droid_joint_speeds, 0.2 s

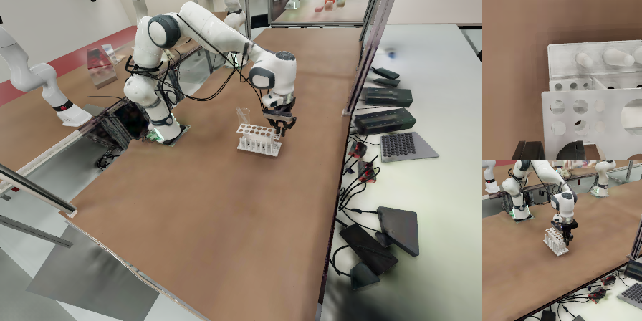R joints 24 39 -18 -90 13 125 90, 692 119 111, 0 -1 -100, -100 -7 0, 7. Camera 894 -574 752, -37 54 -76, 89 44 -12

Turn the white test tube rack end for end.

[-0.02, 0.06, -0.03, 0.01, 0.07, 0.02, 0.09, 1.00]
